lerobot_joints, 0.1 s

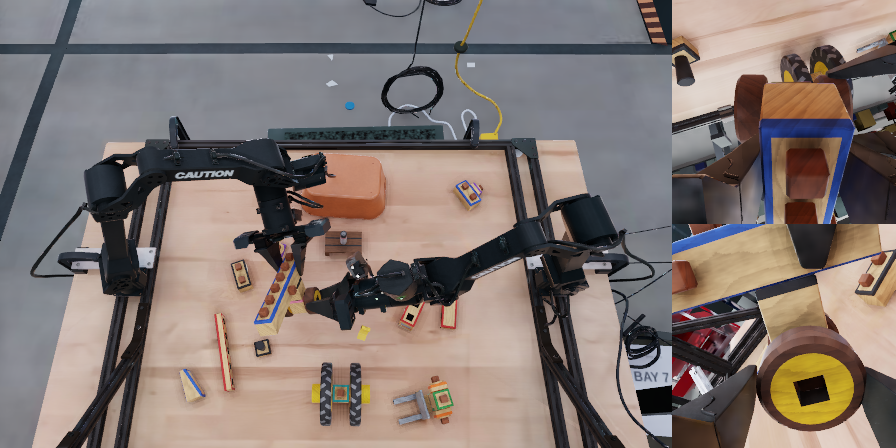R joints 10 107 50 38 9 57, -69 44 144, -2 95 -31, 60 -24 -76, 51. L joints 20 110 84 -69 54 -60, -18 93 170, -78 -22 -58, 3 -95 32, 31. Camera -298 -4 1021, 41 1 -91, 0 -100 -1
{"right_j1.pos": 10.3, "right_j2.pos": 107.0, "right_j3.pos": 50.2, "right_j4.pos": 38.1, "right_j5.pos": 8.7, "right_j6.pos": 56.6, "right_grip.pos": 64, "left_j1.pos": 20.0, "left_j2.pos": 110.0, "left_j3.pos": 83.8, "left_j4.pos": -69.3, "left_j5.pos": 54.2, "left_j6.pos": -60.2, "left_grip.pos": 39}

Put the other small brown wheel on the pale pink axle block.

{"right_j1.pos": 10.3, "right_j2.pos": 106.9, "right_j3.pos": 50.2, "right_j4.pos": 38.1, "right_j5.pos": 8.7, "right_j6.pos": 56.6, "right_grip.pos": 93, "left_j1.pos": 20.0, "left_j2.pos": 110.0, "left_j3.pos": 83.8, "left_j4.pos": -69.3, "left_j5.pos": 54.2, "left_j6.pos": -60.2, "left_grip.pos": 0}
